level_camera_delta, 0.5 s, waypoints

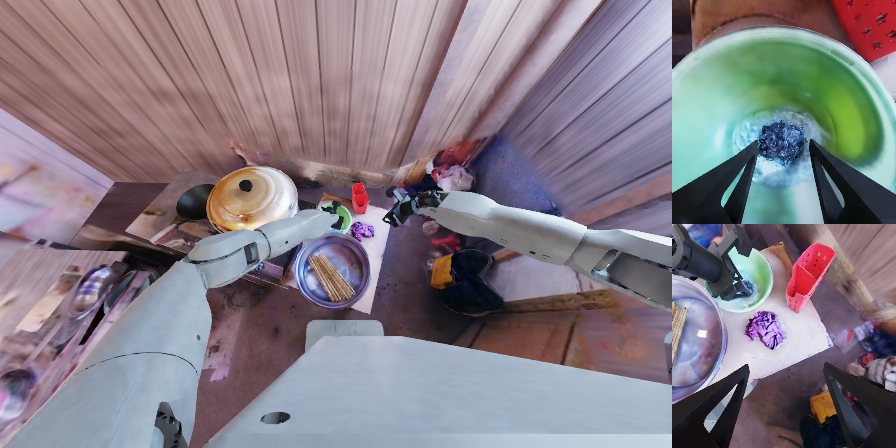R 237 696 425, -38 86 33, 68 1 74, 88. L -12 874 474, 10 93 36, 95 1 -30, 60. Base. Head 0 62. Camera 905, 0 88 47, 100 0 0

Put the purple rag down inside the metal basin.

R500500500500500500502 L501418485500500499501 E500500
